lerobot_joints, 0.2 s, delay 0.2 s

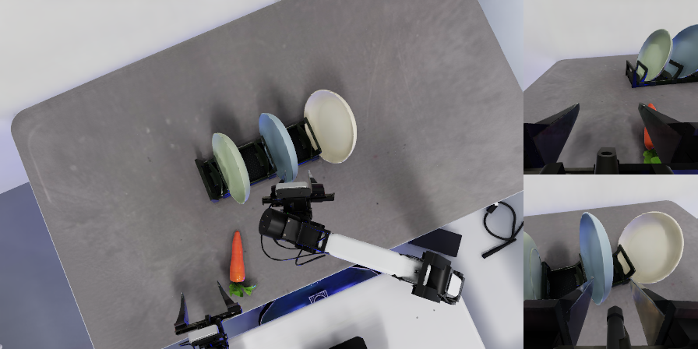R joints 51 117 99 -49 51 57, 407 -40 166, 73 -32 -60, -35 -93 7, 51. L joints 2 1 0 -12 5 4, 236 289 119, 96 -6 -26, -8 -100 -4, 87. Camera 321 71 1393, 10 -3 -99, -38 -92 -1
{"right_j1.pos": 50.7, "right_j2.pos": 116.8, "right_j3.pos": 99.2, "right_j4.pos": -49.4, "right_j5.pos": 50.6, "right_j6.pos": 57.2, "right_grip.pos": 58, "left_j1.pos": 1.8, "left_j2.pos": 1.3, "left_j3.pos": -0.1, "left_j4.pos": -12.2, "left_j5.pos": 5.5, "left_j6.pos": 3.5, "left_grip.pos": 100}

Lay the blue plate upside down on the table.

{"right_j1.pos": 45.7, "right_j2.pos": 118.9, "right_j3.pos": 95.7, "right_j4.pos": -37.3, "right_j5.pos": 47.5, "right_j6.pos": 48.8, "right_grip.pos": 43, "left_j1.pos": 1.8, "left_j2.pos": 1.3, "left_j3.pos": -0.1, "left_j4.pos": -12.2, "left_j5.pos": 5.5, "left_j6.pos": 3.5, "left_grip.pos": 100}
